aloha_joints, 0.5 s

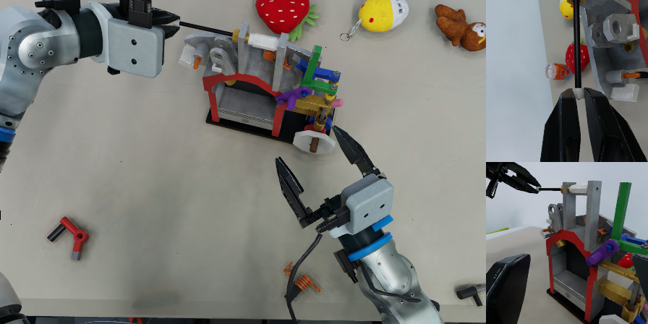R joints 4 -49 2 -45 49 7 2, 276 -125 198, 87 48 12, 48 -88 3, 80. L joints -87 62 -54 25 -12 -12 -51, 423 47 253, 54 -69 -48, -55 15 -82, 8. Camera 80 -42 663, 36 0 -93, 0 -100 0
[-1.521, 1.087, -0.934, 0.437, -0.216, -0.204, -0.883, 0.10, 0.068, -0.852, 0.043, -0.783, 0.852, 0.129, 0.027, 0.98]

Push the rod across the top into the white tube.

[-1.536, 1.054, -0.952, 0.310, -0.205, -0.051, -0.838, 0.00, 0.068, -0.852, 0.043, -0.783, 0.852, 0.129, 0.027, 0.99]
